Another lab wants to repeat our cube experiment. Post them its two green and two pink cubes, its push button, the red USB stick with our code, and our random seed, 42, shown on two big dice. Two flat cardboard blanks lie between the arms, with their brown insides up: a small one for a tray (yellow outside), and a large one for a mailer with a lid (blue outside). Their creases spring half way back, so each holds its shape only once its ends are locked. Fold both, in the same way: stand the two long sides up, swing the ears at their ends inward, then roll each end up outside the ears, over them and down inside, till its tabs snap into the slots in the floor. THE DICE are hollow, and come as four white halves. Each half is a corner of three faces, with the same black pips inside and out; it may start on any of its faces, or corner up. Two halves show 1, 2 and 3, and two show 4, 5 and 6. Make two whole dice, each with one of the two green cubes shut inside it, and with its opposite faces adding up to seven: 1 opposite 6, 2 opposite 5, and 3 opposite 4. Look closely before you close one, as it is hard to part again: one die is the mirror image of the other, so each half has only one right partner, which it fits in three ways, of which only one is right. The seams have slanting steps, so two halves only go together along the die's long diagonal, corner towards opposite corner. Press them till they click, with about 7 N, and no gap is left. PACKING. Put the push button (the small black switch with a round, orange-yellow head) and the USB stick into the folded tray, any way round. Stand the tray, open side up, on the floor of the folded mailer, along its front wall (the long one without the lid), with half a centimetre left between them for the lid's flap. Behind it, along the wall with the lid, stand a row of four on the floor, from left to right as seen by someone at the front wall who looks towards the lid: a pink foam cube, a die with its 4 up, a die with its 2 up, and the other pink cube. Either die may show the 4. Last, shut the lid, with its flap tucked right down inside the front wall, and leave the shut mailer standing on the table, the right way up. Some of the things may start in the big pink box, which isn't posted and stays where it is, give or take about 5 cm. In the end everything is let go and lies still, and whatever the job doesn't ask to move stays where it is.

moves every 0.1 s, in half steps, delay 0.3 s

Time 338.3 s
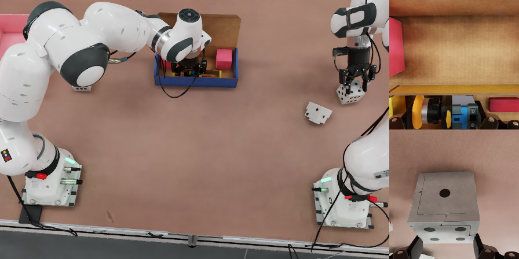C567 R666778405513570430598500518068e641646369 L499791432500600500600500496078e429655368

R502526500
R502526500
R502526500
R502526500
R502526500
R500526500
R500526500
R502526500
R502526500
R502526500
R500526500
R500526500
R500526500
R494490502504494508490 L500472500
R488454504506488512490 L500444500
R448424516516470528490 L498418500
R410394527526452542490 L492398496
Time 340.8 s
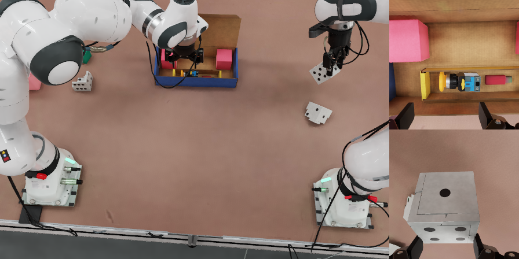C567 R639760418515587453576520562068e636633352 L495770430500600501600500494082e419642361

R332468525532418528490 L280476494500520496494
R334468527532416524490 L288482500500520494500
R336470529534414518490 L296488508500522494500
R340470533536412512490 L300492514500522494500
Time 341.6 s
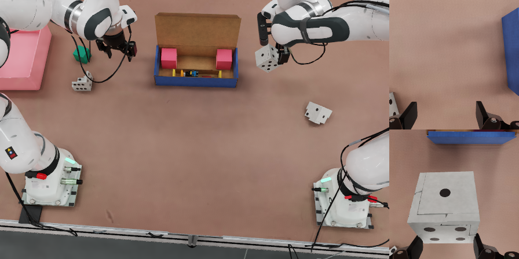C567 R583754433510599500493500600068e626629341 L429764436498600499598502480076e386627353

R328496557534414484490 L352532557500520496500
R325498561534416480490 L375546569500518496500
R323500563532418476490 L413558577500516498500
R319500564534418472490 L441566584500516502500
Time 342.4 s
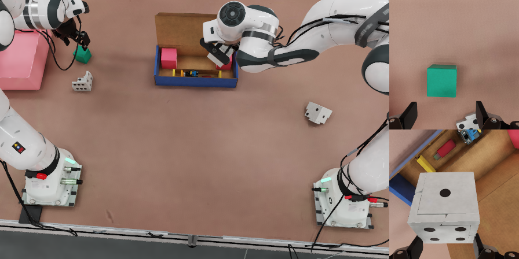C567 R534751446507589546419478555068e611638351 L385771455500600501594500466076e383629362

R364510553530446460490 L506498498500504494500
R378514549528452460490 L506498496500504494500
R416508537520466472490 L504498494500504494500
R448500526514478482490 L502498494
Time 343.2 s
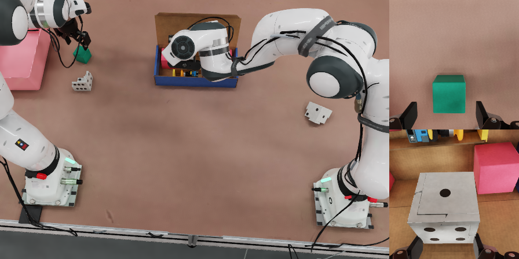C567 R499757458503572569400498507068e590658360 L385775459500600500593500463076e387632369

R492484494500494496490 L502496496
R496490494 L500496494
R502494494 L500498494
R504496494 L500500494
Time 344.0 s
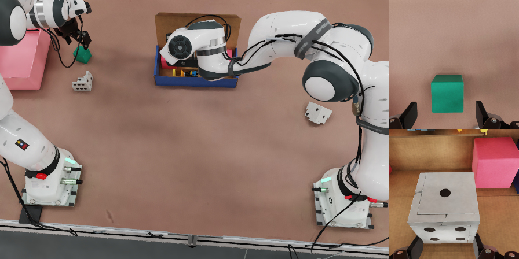C567 R497754459503571571400501503068e588659359 L385775459501600500593500463076e386632368

R506502494
R504502494
R504500496
hold
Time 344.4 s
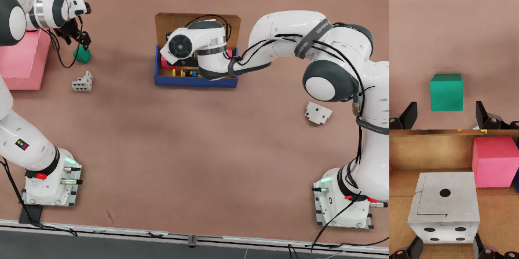C567 R497754459503571571400501504068e589659359 L385775458501600500593499463076e386632368

hold
hold
hold
hold
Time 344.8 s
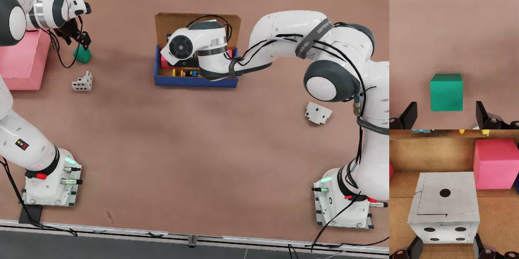C567 R498754459503571570400502503068e589658359 L385775458501600500593499463076e386632368

R496526506 L498524502
R494550508 L498548502
R492568510 L498568502
R488580510 L496586504
R486582512 L494574506
R482574514506502502490 L492556510
R478554516508502502490 L494536512
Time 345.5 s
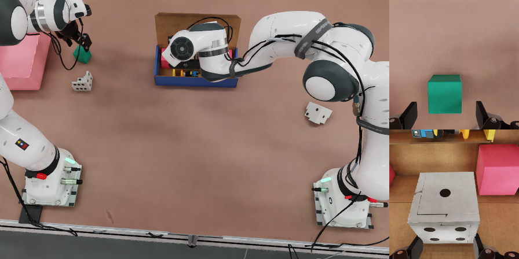C567 R499757458504572570400502503068e589658359 L386777458502600501593499463076e387632369

R474542518510502502490 L498522514
R472534518510500504490 L498516516
R474530520510500504490 L498516516
R476526520510500504490 L498516514
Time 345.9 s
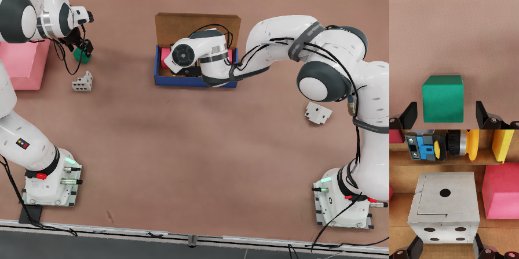C567 R500769457505574568400503504068e587663361 L385784457500600501593500462076e389635374

R476526520510500502490 L498514510
R476526520510500502490 L498512506
R474528518508500502490 L500506502
R474528518508500504490
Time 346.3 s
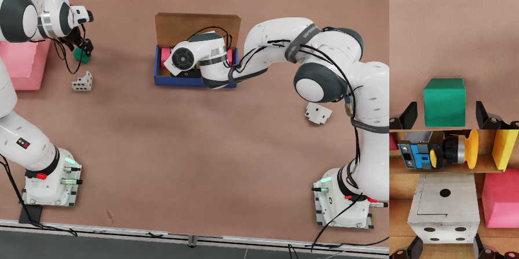C567 R500772457505573568400502504068e586665362 L385785458501600501593499463076e390636375

R476524518508500504490 L500496498
R476518520510500504490 L502494498
R476514520510500502490 L500494496
R476510520510500502490 L500494496
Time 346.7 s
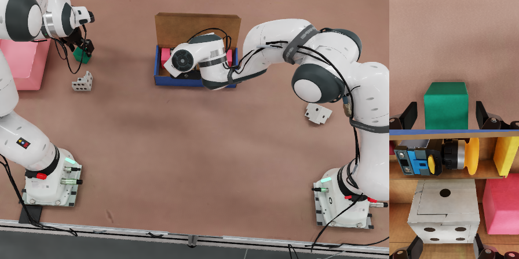C567 R500774457505573568400503504068e585666362 L385787459500600500593500462076e391637377

R476510518510500502490 L500494496
R478510518510500502490 L500494496
R480510516508500502490 L502494496
R486506514 L502494496
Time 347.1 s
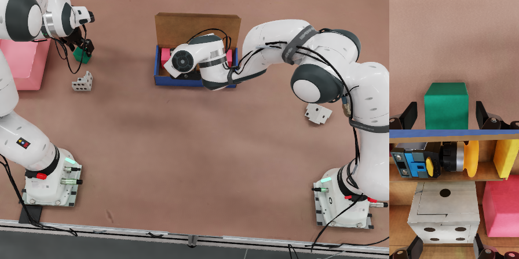C567 R500775457505573568400502504068e585667362 L385787459500600500593500462076e391637377

R492502510 L502494496
R498500504 L502494496
L502494496
R504500498 L500496496
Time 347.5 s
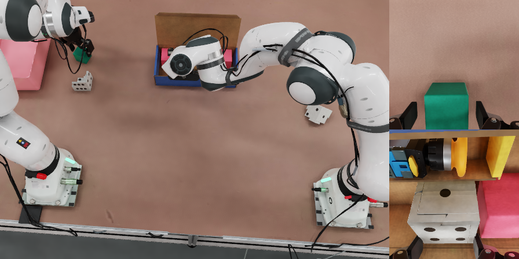C567 R497776459503571571400501504067e583670363 L385787459500600500593500463076e391637377

R504500496 L500498496
R504500496 L498500496
R504500496 L498500496
R504500498 L498502496
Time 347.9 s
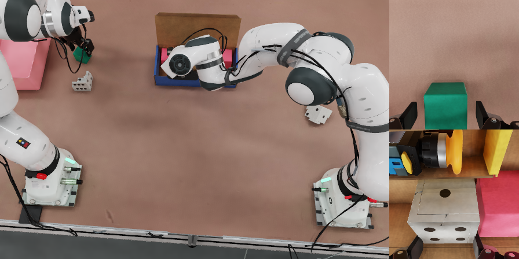C567 R496776460503570571400501504067e583671363 L385786459500600500593500463076e391637376

R504500498 L498500496
R504500498 L498500496
R504500498
R504500498
R504500498
R504500498
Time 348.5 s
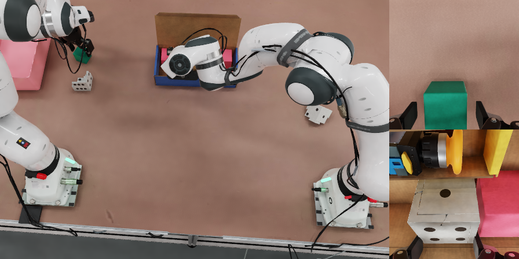C567 R496776460504570571400501504067e582671363 L385786459501600500593499463076e390637376

R504500496
R504500496
R504500496
R504500496
R504500496498500500514 L500502502500500502460
R504500496498500500508 L500502502500500502460
R504500496498500500508 L500502502500500502460
R502500496 L500502502500500502460
L500502500500500502460
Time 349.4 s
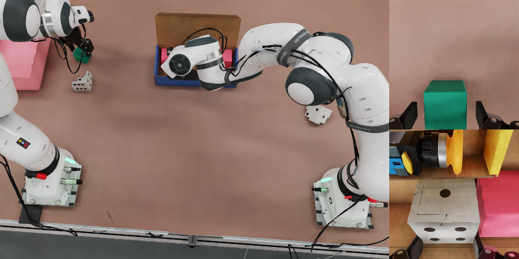C567 R497776460504570571400501504070e582671363 L385786459501600500593499463068e390637376

R498496498 L498502500500500502460
R498496498 L498502502500500502460
L498502502
L498502502
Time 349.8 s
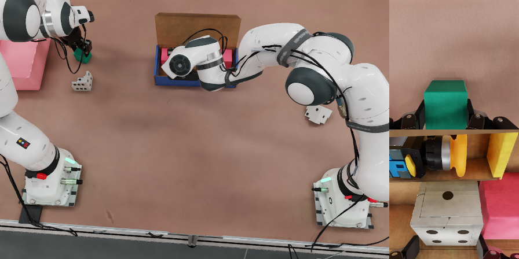C567 R497777460504570571400502504075e583671363 L385786459501600500593499463051e390637376

L498502502
L498502502
hold
hold
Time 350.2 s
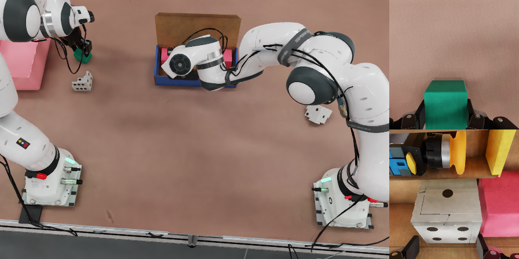C567 R497776459504571571400501505075e583670363 L385786458500600500593500462051e390637376

hold
hold
hold
hold
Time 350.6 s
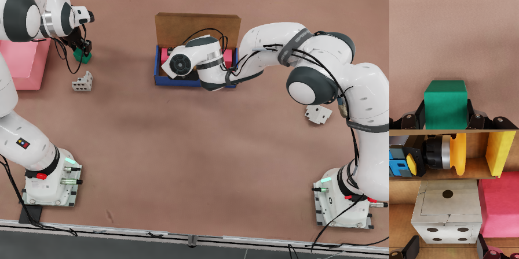C567 R497776459504571571400501504075e583670363 L385786459500600500593500462051e391637376

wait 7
R500476494 L500464500500496500490
R500452488 L500428498
R530430470494506498500 L500384464500484498490
R564418451486512498500 L505348430500474494490
R617430431476520494500 L509352374500466490490
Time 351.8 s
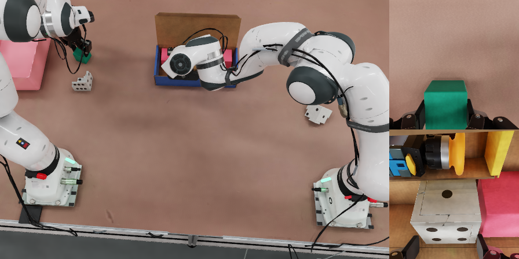C567 R497776459504571570400501504075e583670363 L385786459499600500593501463051e391637376

R655446417470526492500 L513372328500462486490
R681464408468530490500 L514416298500464484490
R689476404468534490500 L516448288502466484490
R689484402468534488506 L514484314502470486490
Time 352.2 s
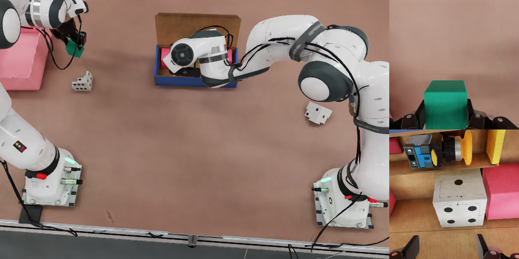C567 R504767454507576564401500512075e589660360 L382770454493600500597507476051e382629361

R685486402470534488506 L511506344504472488490
R681488402470534488507 L507506400504482492490
R679488404472536486500 L506498448504490494490
R679488406474536484500 L504490480504496496490
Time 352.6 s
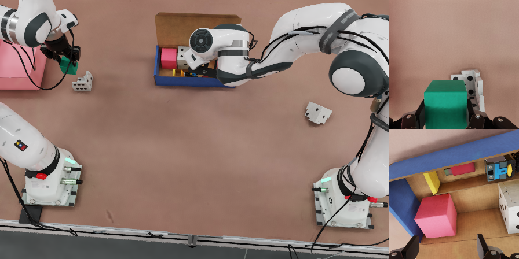C567 R526765443519585549404505527076e599647356 L382764430496600499600504492051e365624340

R675490409474536482500 L504484496
R673492411476536482500 L502484500
R671494413476534482500 L502484500
R669496415478534480500 L502484498
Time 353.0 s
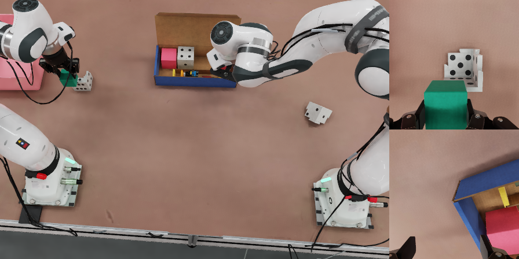C567 R556766428533590527413518545083e610637349 L383767417499600498600501500051e360625331

R669498415478534478500 L502486496
R667502417480536476500 L502490494
R665508419480536476500 L500496492
R651514427482532476500 L500500494
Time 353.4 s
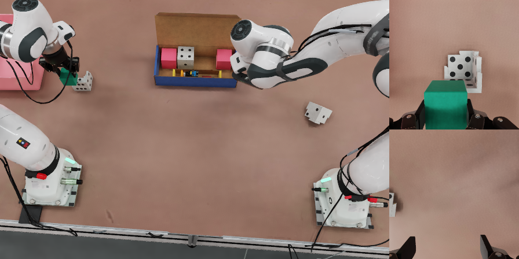C567 R578767416544589510424531556083e616633344 L383766418499600499600501500051e360625330

R637520435486530478500 L500502496
R612530447490528480500
R590540457492526480500
R554530478496518484500
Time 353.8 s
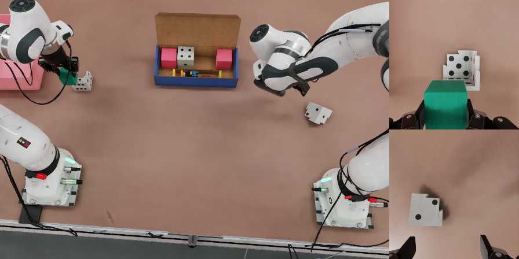C567 R606771402556582488441549564083e620631343 L384765417501600501600499501051e359626327

R526522494500512488500
R508510508502506492500
R500502514504504494500
R500498518504504494500
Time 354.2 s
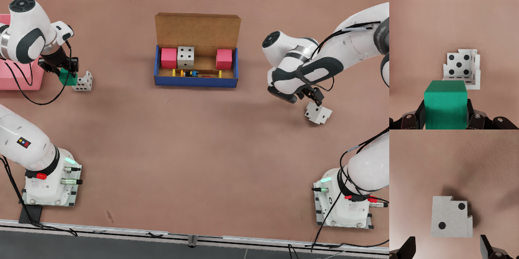C567 R620775394560577477452557566083e622631345 L384765417501600500600499501051e358626327

R500498518504504494500
R500498518504502494500
R500502516
R500504512
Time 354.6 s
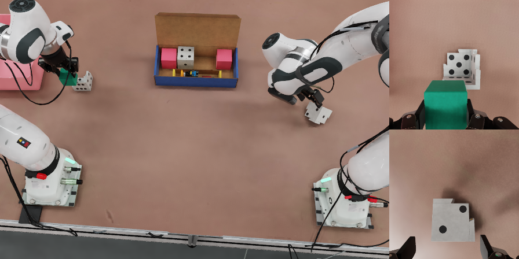C567 R620776393560576476453558567083e621632346 L384765417501600500600499501051e358626327

R502504508
R502502504
L498502504
L498502504
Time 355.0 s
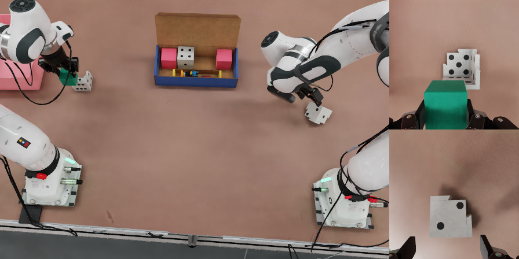C567 R620776395561576476455557569083e621633347 L384765417501600500600499501051e358626327

L496502502
L498502502
hold
hold
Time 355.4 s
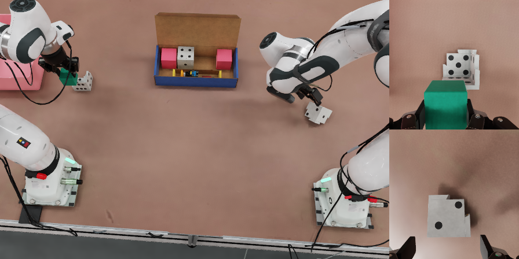C567 R620777396562575477455558568083e620633348 L384764417500600500600500500051e359626327

hold
hold
hold
hold
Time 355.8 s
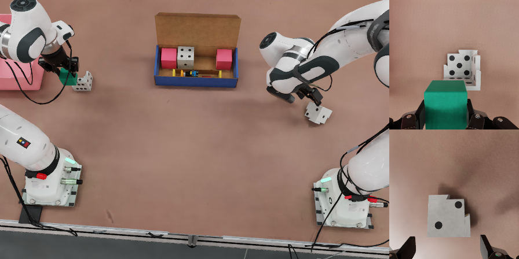C567 R620777396562575477455558568083e620633348 L383765417500600500600500500051e359625328

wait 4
R508508494 L498502528
R518522490 L498504558
R524530486 L499522572
R526538484 L499542576
R524542484 L498568552
R522544486 L498578530
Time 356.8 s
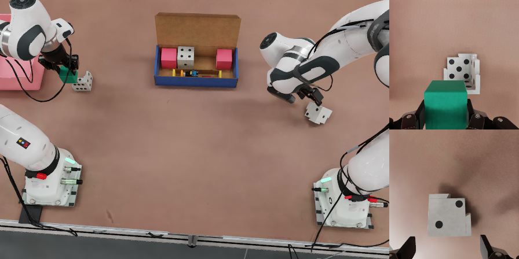C567 R621777396563575477456558568083e620633348 L384764421501600500600499500051e360625330

R518540490 L496572514
R510534492 L496560506
R504530494 L496546504
R500526496 L498536502
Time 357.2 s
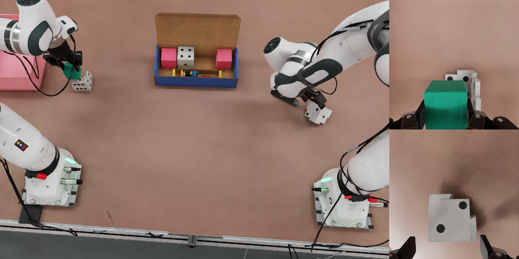C567 R625780394563575478455558568083e621633348 L384771427501600500600499499051e368625343

R500526498 L498530502
R500526498 L498524500
R502524498 L498522496
R502518498 L498520494
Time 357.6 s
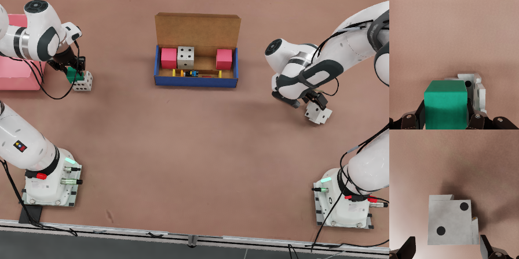C567 R626781393563575478455558568083e621634349 L384778427500600499600500499051e374625351

R500508498 L498522490
L500520488
R496496502 L500518488
R494494504 L500512488
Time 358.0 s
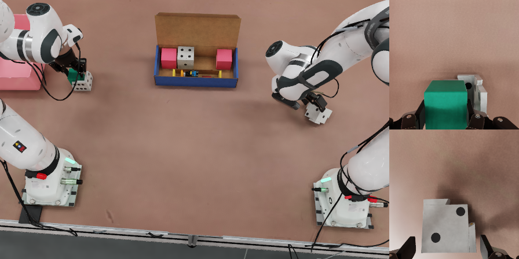C567 R626784393562575477455558568083e621635351 L384781427499600499600501499051e376626354

R496494504 L500510490
R496494504 L500506490
R498494502 L500506490
R500494502 L498506490
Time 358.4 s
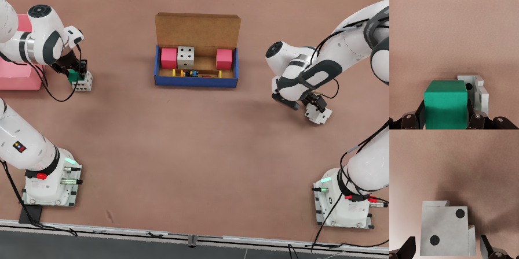C567 R626785393562575477455558568083e621635351 L384783427499600499600501499051e378626355

R502494500 L498506490
R502494500 L498504494
R502496498
R502496498
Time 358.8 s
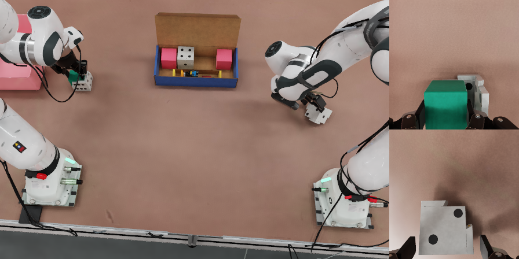C567 R626785393562575477455557568083e620635351 L384783427500600499600500500051e378626355

R502496498
R502496498
R500496498
hold
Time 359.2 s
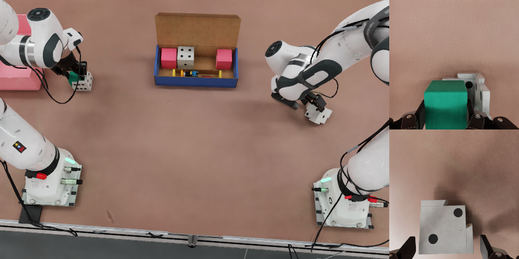C567 R626784393562575477455557568083e621635351 L384784426500600500600500500051e378626355

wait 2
R500498500500502500460 L500498500500500500514
R500498500500502500460 L502498500500500500505
R500500500500502500460 L502498500500500500505
R498502500500502502460
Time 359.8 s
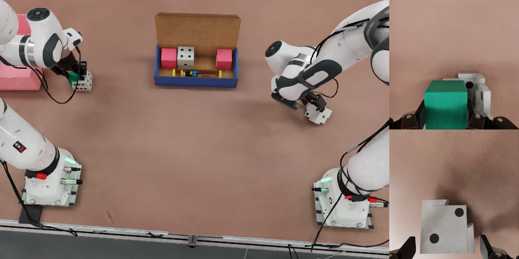C567 R626784393562575477455558568082e621635351 L384784426500600500600500500051e378626355

R498502500500502502460
R498502500500502502460
hold
hold
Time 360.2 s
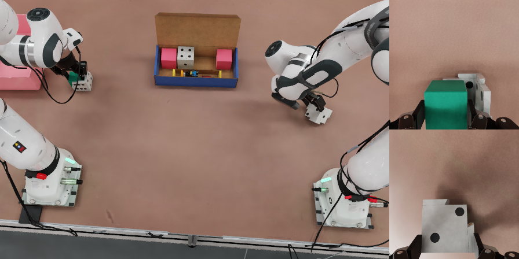C567 R626784393562575477456558568068e621635351 L384784426500600500600500500056e378626355

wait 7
L500478502
L498458502
L508444502500498498514
L514434500500498498514
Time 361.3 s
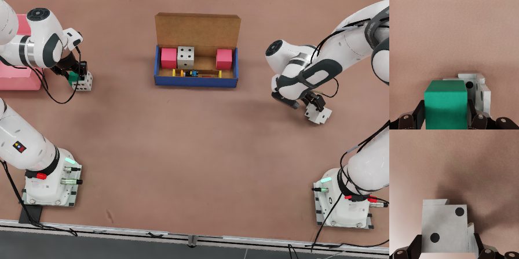C567 R626784393562575477456557569068e621635351 L384784426500600500600500500056e377626355

L516450498500498496533
L516470496500498498522
L510488494500498500519
L504500492498498502507
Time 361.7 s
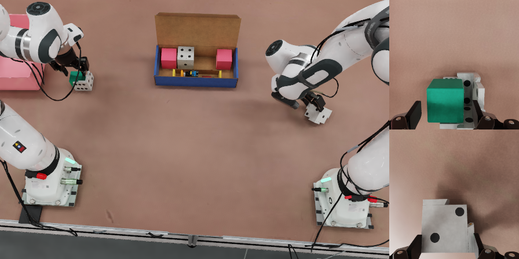C567 R626784393562575477456557569068e621635351 L386777427500600500600500499068e373625350

L500504490
L498504490
L498504492
L498504492
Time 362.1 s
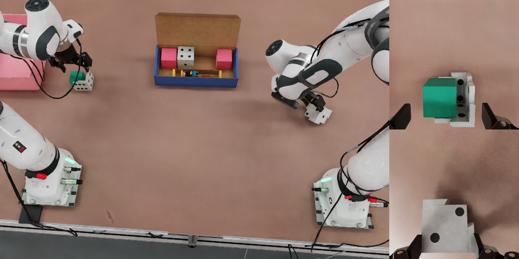C567 R626784393562575477456557569068e621635351 L388774427501600501600499500089e370625347

L498502494
L496502496
L496502498
L496502498
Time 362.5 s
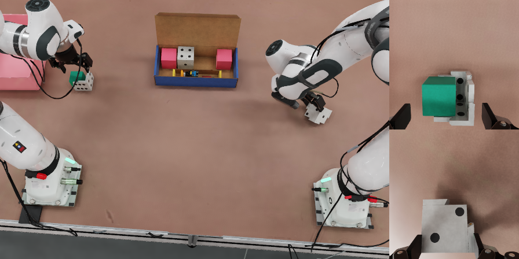C567 R626784393561575477456557569068e621635351 L388774427501600500600499500089e371625347

L496502498
hold
hold
hold
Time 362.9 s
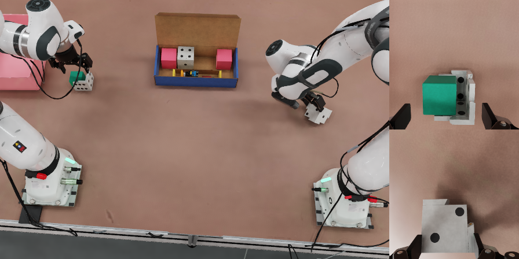C567 R626784393561575477456557569068e621635351 L388775426500600500600500501089e371625347

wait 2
L504514502500502500500
L506528504500504500500
L506540504
L506548506
L506548506
L504540508
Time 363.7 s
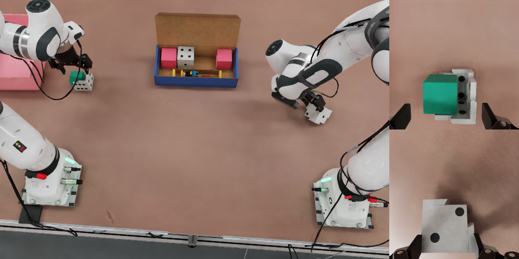C567 R626784393561575477456557569068e621635351 L388775426500600500600500500089e371625347

L504534508
L504530510
L504528512
L504528512
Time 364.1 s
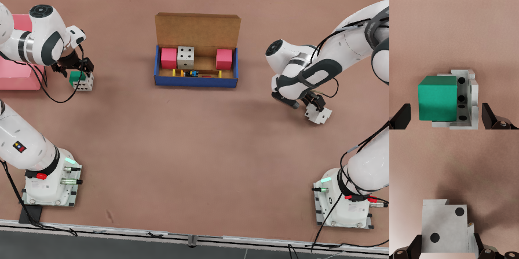C567 R626784393561575477456557569068e621635351 L388780425500600499600500500089e375626352

L504530512
L502524512
L502520512
L502514514
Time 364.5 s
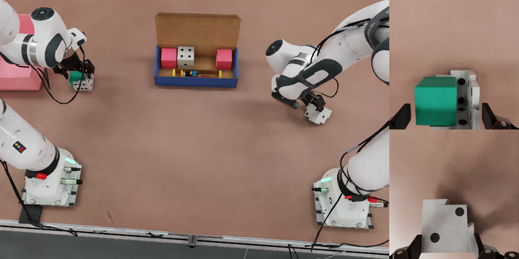C567 R626784393561575477456557569068e621635351 L388783425500600499600500500089e378626354

L502510514
L502510516
L502508516
L502508514
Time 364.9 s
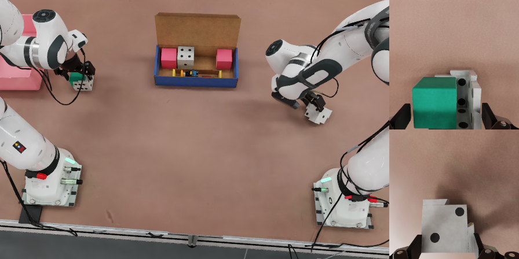C567 R626784393561575477456557569068e621635351 L388785425500600499600500500089e379627356

L500508512
L498506508
L496502504
L496500500
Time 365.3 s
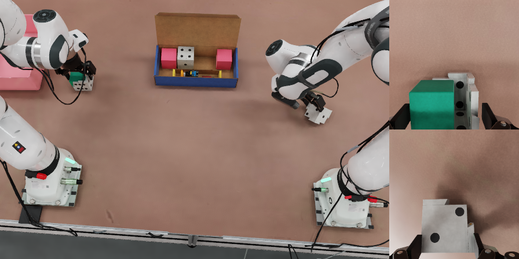C567 R626784393561575477456557569068e621635351 L389785426501600499600499499089e381627357

L496496498
L498496498
L502496498
L504496498
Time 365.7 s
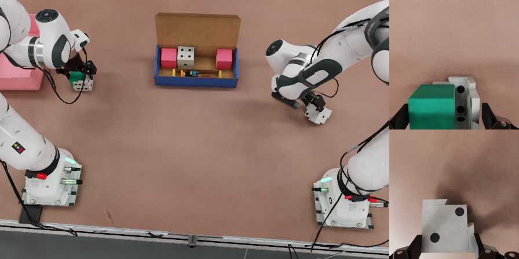C567 R626784393561575477456557569068e621635351 L389786427499600499600501499089e382628359

L504496496
L504496496
L504496496
L504496496
L502496496
L502496496
L502496498
L502496498
L502496496
L502496496
L502498496500500498460
L500500494500500498460
L500500496500500500460
